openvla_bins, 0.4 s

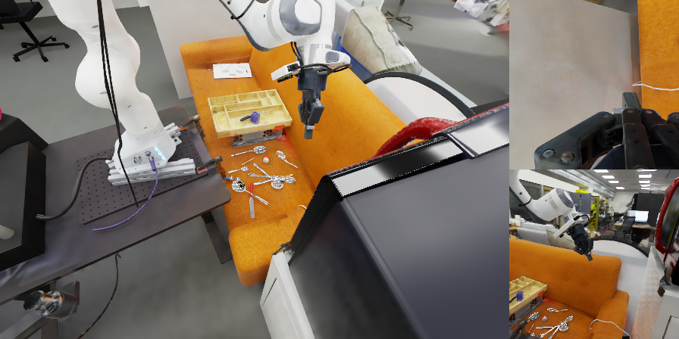R 151 -99 622, -1 96 28, -15 -28 95, 0. Camera 1038, 0 -58 -81

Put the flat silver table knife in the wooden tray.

114 117 160 144 122 130 0
